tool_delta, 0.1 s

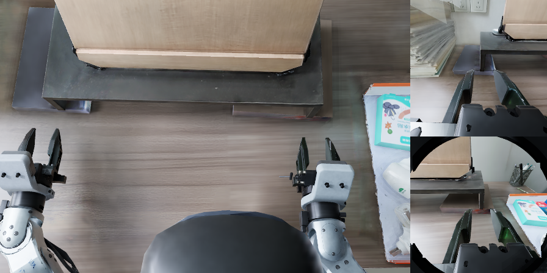R 182 626 144, 4 23 97, 100 0 -4, 33. L -268 633 162, 4 21 98, 100 -1 -4, 34. Camera 712, 0 97 24, 100 0 0

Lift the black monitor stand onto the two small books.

R501501499500500499502 L499498498500500499501
